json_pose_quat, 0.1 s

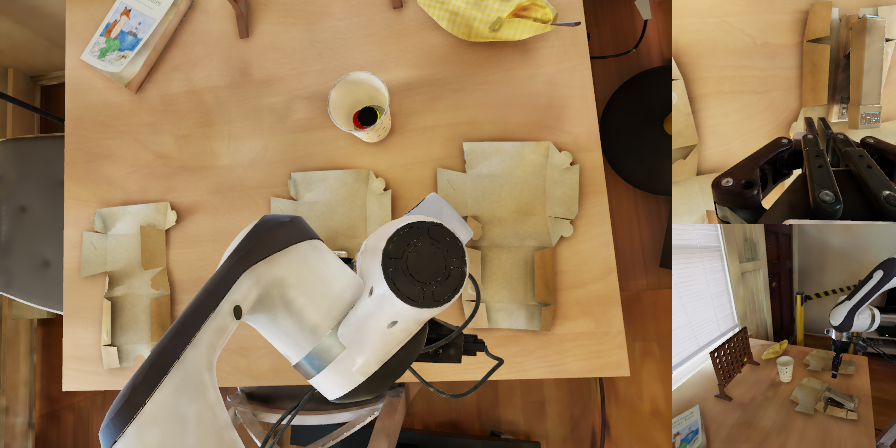R 488 -68 84, 2 27 -96, -1 96 27, 9. Camera 459 -200 848, 12 24 -96, 2 -97 -24
{"arm": {"position": [0.488, -0.068, 0.084], "rotation": [0.011, -0.002, 0.990, 0.139], "gripper": 0.009}}

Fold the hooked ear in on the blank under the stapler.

{"arm": {"position": [0.505, -0.090, 0.053], "rotation": [-0.003, -0.008, 0.982, 0.190], "gripper": 0.001}}
